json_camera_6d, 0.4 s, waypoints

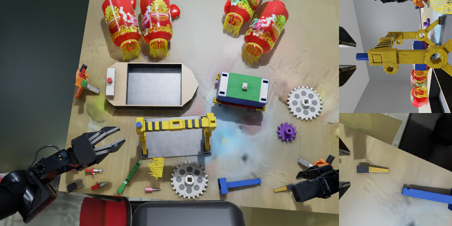R 421 222 1056, -18 29 94, -31 -92 22, 40. L -145 64 948, 90 -43 10, -44 -87 21, 29. Camera 1162, 0 -24 -97
{"right": {"position": [0.421, 0.222, 1.056], "rotation": [-0.934, 0.250, -0.254, -0.308, -0.925, 0.224], "gripper": 0.040}, "left": {"position": [-0.145, 0.064, 0.948], "rotation": [0.005, 0.227, 0.974, -0.440, -0.874, 0.206], "gripper": 0.029}}

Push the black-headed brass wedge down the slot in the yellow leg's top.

{"right": {"position": [0.410, 0.240, 1.117], "rotation": [-0.934, 0.248, -0.256, -0.307, -0.924, 0.226], "gripper": 0.035}, "left": {"position": [-0.145, 0.064, 0.949], "rotation": [0.007, 0.226, 0.974, -0.441, -0.874, 0.206], "gripper": 0.030}}
